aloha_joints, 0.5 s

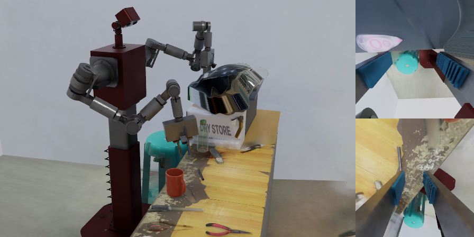R joints 149 -105 76 74 9 -125 -96, 442 -246 122, 13 11 -99, -84 -52 -17, 31. L joints -155 -62 121 -109 -79 137 -64, 360 388 312, 0 -3 -100, 0 -100 3, 74. Camera 947 -1740 862, -32 88 -34, 94 34 0
[-2.714, -1.079, 2.120, -1.898, -1.387, 2.397, -1.121, 1.00, 2.594, -1.837, 1.324, 1.299, 0.161, -2.173, -1.667, 0.42]

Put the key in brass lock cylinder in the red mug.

[-2.714, -1.079, 2.120, -1.898, -1.387, 2.397, -1.121, 1.00, 2.488, -2.019, 1.306, 1.122, 0.132, -1.877, -0.971, 0.41]
